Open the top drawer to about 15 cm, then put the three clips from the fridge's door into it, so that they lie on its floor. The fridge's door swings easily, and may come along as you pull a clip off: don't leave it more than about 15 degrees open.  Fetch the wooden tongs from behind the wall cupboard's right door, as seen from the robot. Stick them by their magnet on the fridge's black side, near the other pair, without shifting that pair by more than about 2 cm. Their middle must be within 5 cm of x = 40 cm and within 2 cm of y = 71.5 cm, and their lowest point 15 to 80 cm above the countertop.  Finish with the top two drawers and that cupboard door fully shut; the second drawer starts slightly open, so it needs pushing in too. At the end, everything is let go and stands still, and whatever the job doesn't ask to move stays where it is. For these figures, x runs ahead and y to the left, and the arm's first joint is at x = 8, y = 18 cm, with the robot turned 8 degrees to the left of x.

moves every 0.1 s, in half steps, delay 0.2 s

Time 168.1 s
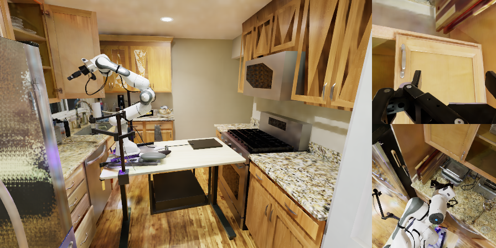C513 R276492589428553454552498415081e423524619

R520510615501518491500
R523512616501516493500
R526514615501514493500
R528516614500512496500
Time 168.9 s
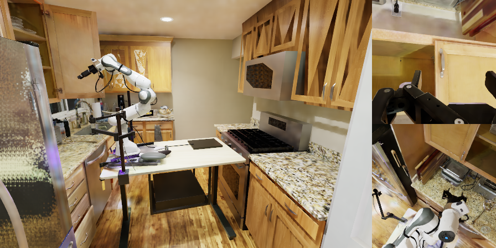C513 R278489619423554465540498409081e424524618

R533522610500508496500
R533522610500508496500
R533522610500508496500
R530522609500508496500
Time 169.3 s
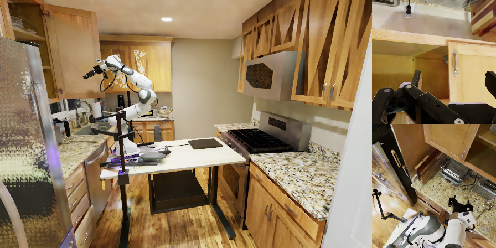C513 R281489634421553468537499407081e424525619

R528522608500508496500
R524522609500508496500
R524524609500506496500
R522524610500506494500
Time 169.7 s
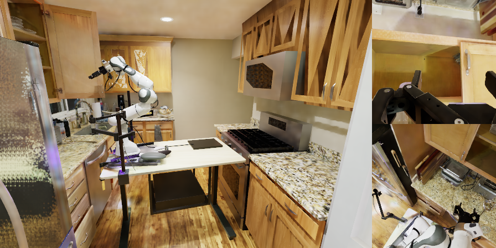C513 R285488648419551470534499406081e424525621

R522524610500506494500
R522524608500506494500
R522522608500506494500
R523522605500506494500
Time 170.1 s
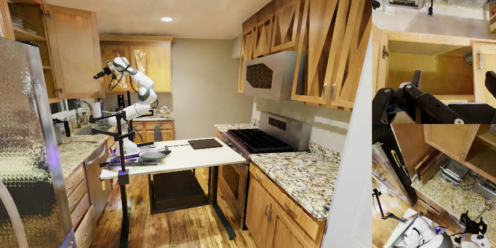C513 R288488664417550473531500405081e423524623

R522522604500504494500
R520522604500504494500
R520524604500504494500
R518524605498504494500
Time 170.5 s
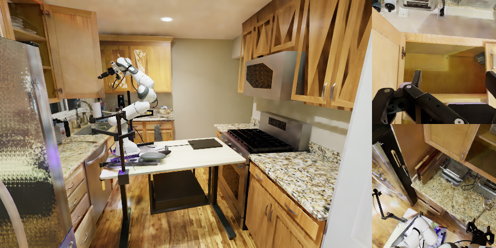C513 R291488678416549477527501404081e421522626

R518524599498504494500
R517524586498502494500
R513524573499502492500
R512526560499502492500
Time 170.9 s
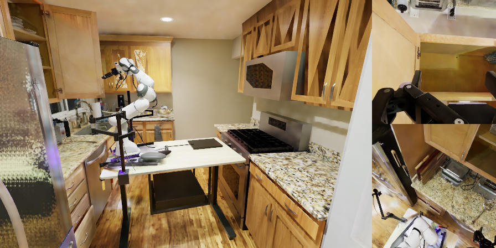C513 R294488693414548480524501403081e419520630

R510526550499500492500
R510528544497500493500
R508530536497500493500
R507530532497500493500
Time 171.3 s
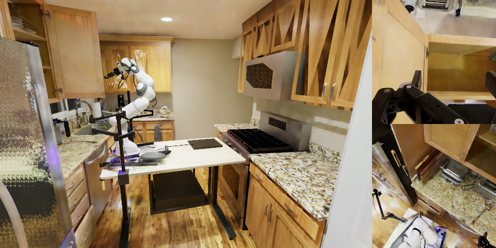C513 R295487700414547481522502403081e417518633

R508530529497500493500
R508532529497500493500
R508532529497500493500
R507532527497498493500
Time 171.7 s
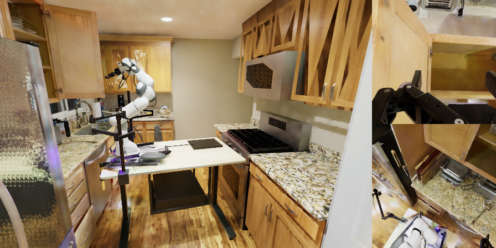C513 R295487704414547482521502402081e416518635

R505532522497498493500
R504532516497498493500
R503532512496498491500
R505534511496498491500
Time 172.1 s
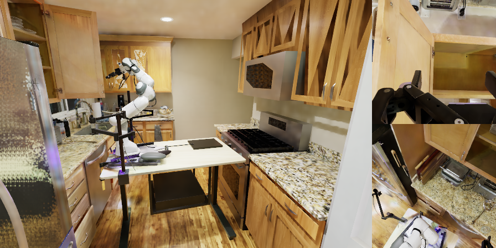C513 R296486706413547482521502402081e416517636

R505534511496498491500
R502526510498500494500
R502516506
R502508499
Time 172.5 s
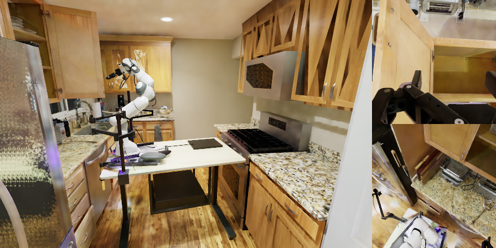C513 R296489707415549482522501402081e416517636

R503502497
R502500495
R502500495
R502500495
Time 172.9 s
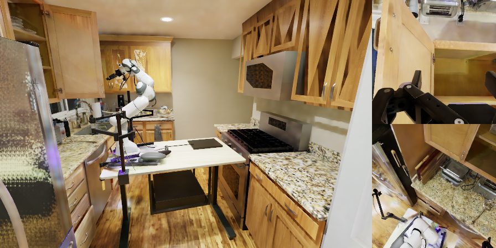C513 R296491708415550481522501402081e416517637

R502500495
R502500495
R500500496
R500500496
R500500496
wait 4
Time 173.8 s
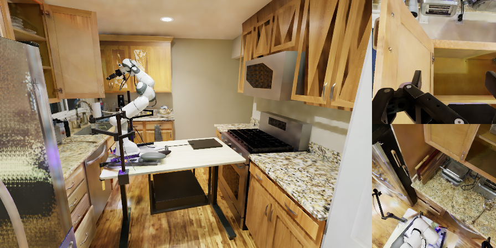C513 R296490707415550481522500402081e416518637

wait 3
R486500530
R474500557
R463500583
R453496600
R446492609
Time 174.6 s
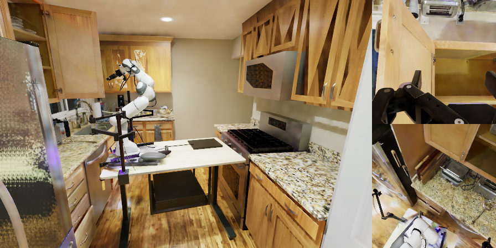C513 R296491710415550481521499402081e415518639

R445488612
R439486608506498500500
R435484603508498499500
R437484592508498499500
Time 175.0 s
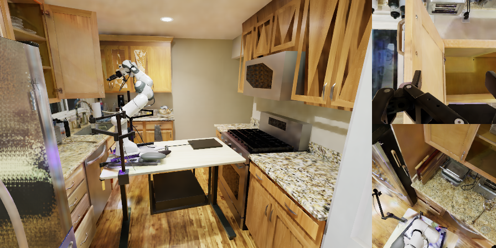C513 R290493722415548480521497402081e409515648

R433484557509498496500
R428484524509498496500
R428484498509500496500
R425486486510502498500
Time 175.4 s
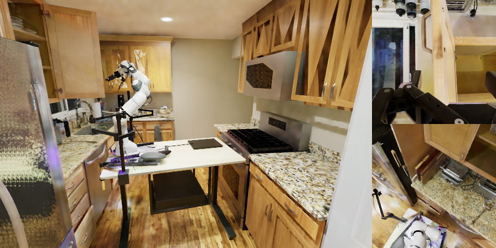C513 R281493732415548479522496403081e400513657

R445488471508502499500
R460490456
R486492447
R507496445
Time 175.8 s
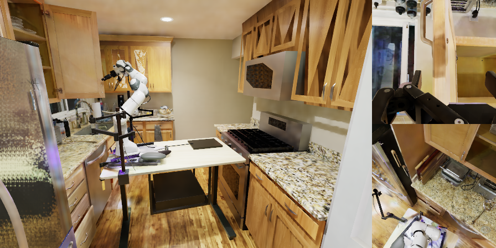C513 R272491729416550480523499403081e396510657

R521496431
R526496413
R527496404498500505500
R525496399496500506500
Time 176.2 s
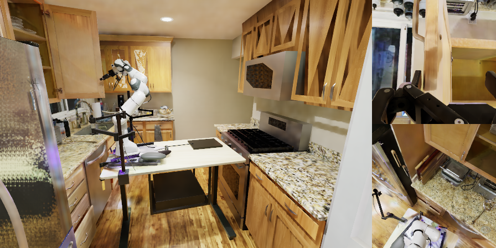C513 R273491721417552482521501402081e400510651

R522496397496498506500
R519496396497498508500
R517498395497498508500
R512498395497498508500
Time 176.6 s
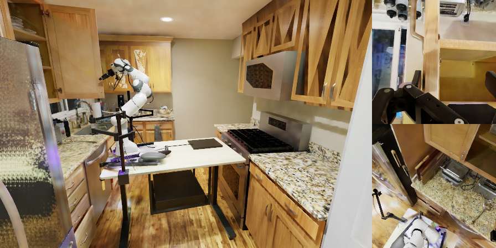C513 R278491707417553483521501402081e407512642

R512498395494498507500
R506498396494498507500
R504498396494498507500
R500498398496498506500
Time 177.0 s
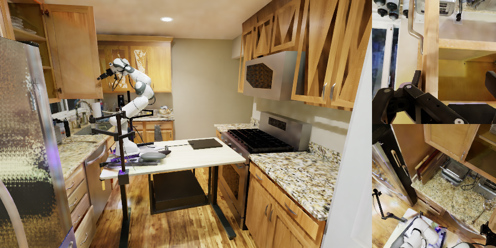C513 R280491692417553483521501402081e414515635

R497500399496500506500
R494498398496500506500
R490498400496500506500
R487498401496498506500
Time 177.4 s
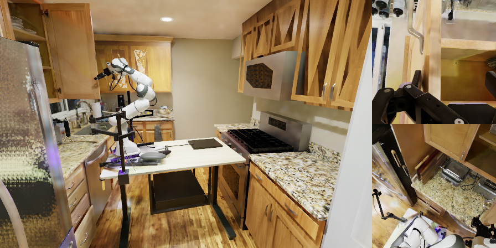C513 R281491677417553482521501402081e419519628

R482498401494498507500
R481498404494498507500
R478498405493500505500
R474496407495500504500
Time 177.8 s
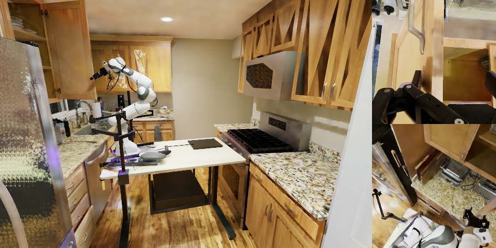C513 R279491662417552482522502402081e422522623

R472496408495500504500
R466496408495500504500
R462494410495500504500
R461494412495498504500
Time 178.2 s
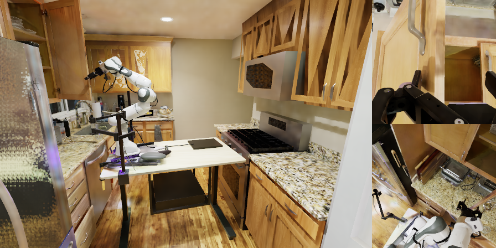C513 R276491648416552483521502402081e423523620

R455494415493498505500
R452492416493498505500
R446492418495498504500
R440490419494498502500
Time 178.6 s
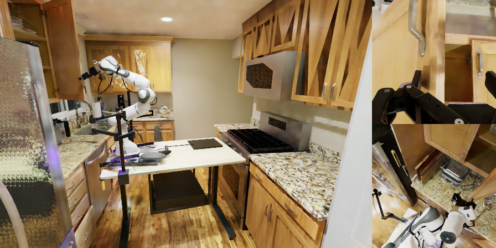C513 R270492634416552483521502402081e422523617

R435490419494498502500
R431488418494496502500
R425488421494496502500
R424486421493494503500
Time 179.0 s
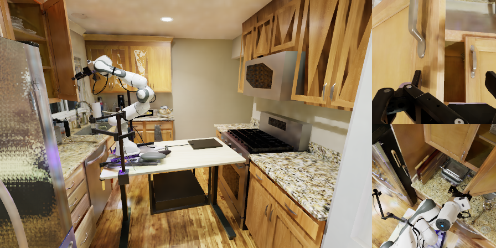C513 R264492622416551484521503402081e420520615

R422484422492492501500
R417480422492490501500
R414476423492490501500
R410476425492490501500
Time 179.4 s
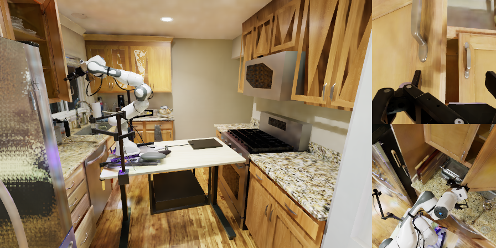C513 R255493611416551483521503402081e415515614

R406476427494490500500
R403476430494490500500
R401474431492490501500
R397474435492490501500
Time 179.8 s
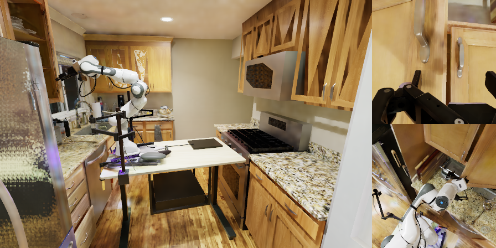C513 R244494602416551481524503403081e407508614

R396474438492490501500
R395476440492490501500
R392476444492490501500
R388476445492490501500
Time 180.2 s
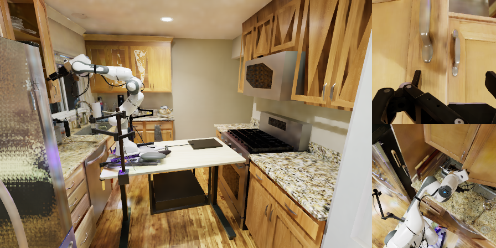C513 R232493594417551479527503404081e396501614

R387476448492492501500
R387476452492492501500
R384476456494492500500
R411476468494494502500
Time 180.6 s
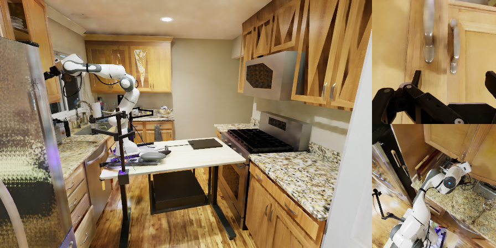C513 R219493587418551476529502404081e384495615

R450458480494494502500
R489440489497496503500
R533420497
R566414503
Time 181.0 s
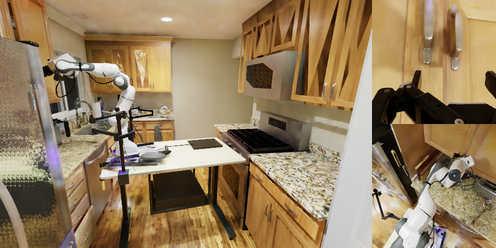C513 R208492583418551473532501405081e373493615

R561436507
R543460510
R522482510
R504496509
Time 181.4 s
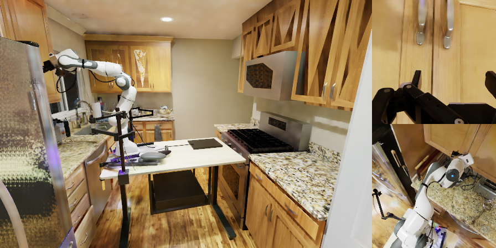C513 R215482582417549472533501406081e377493615

R498502510
R498502510
R497500508
R497496503
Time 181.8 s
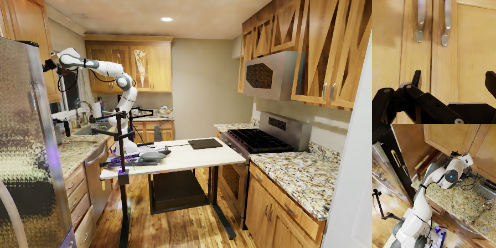C513 R217481583417549472533501406081e379494615

R497494499
R498494494
R498494494
R498496494
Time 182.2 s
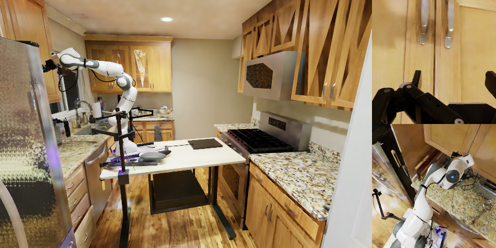C513 R217481584418550472532501405081e379494615

R498498496
hold
hold
hold
